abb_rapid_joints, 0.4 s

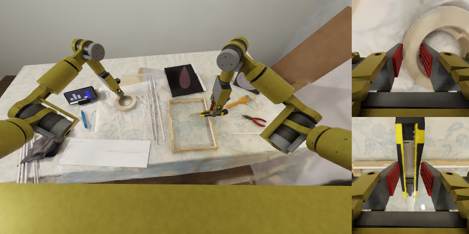R joints -42 96 -141 78 36 -112 -37, 496 -187 77, -2 1 -100, -100 -7 2, 34. L joints -142 -86 126 -52 -32 87 14, 648 347 25, 14 -11 -98, -64 -77 -1, 28. Torso joints 388. Base. Head 0 55. Camera 63 0 684, 55 1 -84, 1 -100 -1
T_ROB_R: MoveAbsJ [-42.4,96.5,-141.1,77.9,35.9,-111.6,-36.6], vmax, fine, tool0;
T_ROB_R: g_MoveTo 33.7;
T_ROB_L: MoveAbsJ [-142.2,-86.2,125.8,-52.2,-32.0,86.8,14.4], vmax, fine, tool0;
T_ROB_L: g_MoveTo 27.8;
Set_torso [387.7];
Set_base [0.0,0.0,0.0];
Set_head [0.0,54.9];

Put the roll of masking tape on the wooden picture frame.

T_ROB_R: MoveAbsJ [-34.6,109.2,-143.1,49.5,33.6,-99.1,-41.3], vmax, fine, tool0;
T_ROB_R: g_MoveTo 0.0;
T_ROB_L: MoveAbsJ [-142.2,-86.2,125.8,-52.2,-32.1,86.6,14.4], vmax, fine, tool0;
T_ROB_L: g_MoveTo 0.0;
Set_base [0.1,0.0,0.1];
